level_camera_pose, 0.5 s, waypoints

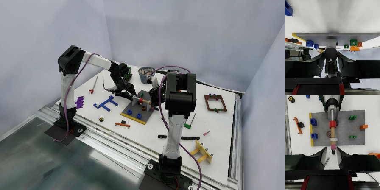R 62 606 666, -65 68 34, 50 4 87, 37. L -73 625 746, 45 86 -25, 47 0 88, 46. Camera 692, -1 63 77, 100 1 0
R516651416435568534550504587037 L482656436545586475547500588046

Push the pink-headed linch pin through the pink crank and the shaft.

R530642413456576548578505563037 L482656436546586476547500588001
